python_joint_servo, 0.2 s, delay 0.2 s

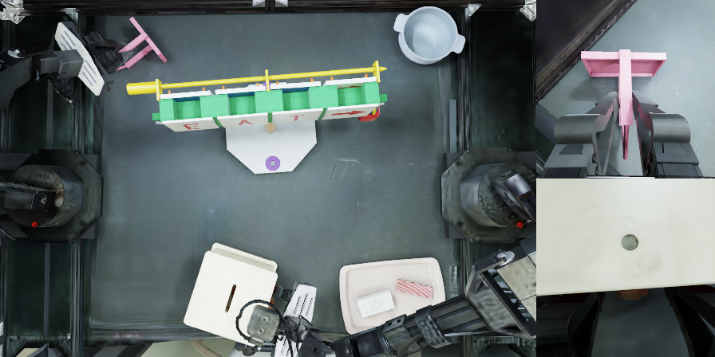R joints 36 26 6 -44 45 85, -223 1 52, 19 54 -82, 95 -33 0, 47. L joints 79 -4 55 -78 26 -70, 308 307 62, 38 -53 -76, -80 -60 3, 11. Camera 4 -9 862, 4 1 -100, 0 -100 -1
right.servo_j([0.628, 0.462, 0.101, -0.772, 0.782, 1.492])
right.gripper.move(0.047)
left.servo_j([1.385, -0.069, 0.960, -1.359, 0.453, -1.228])
left.gripper.move(0.011)

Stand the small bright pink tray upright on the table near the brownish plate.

right.servo_j([0.636, 0.456, 0.108, -0.778, 0.787, 1.498])
right.gripper.move(0.046)
left.servo_j([1.389, -0.084, 0.959, -1.337, 0.461, -1.246])
left.gripper.move(0.000)
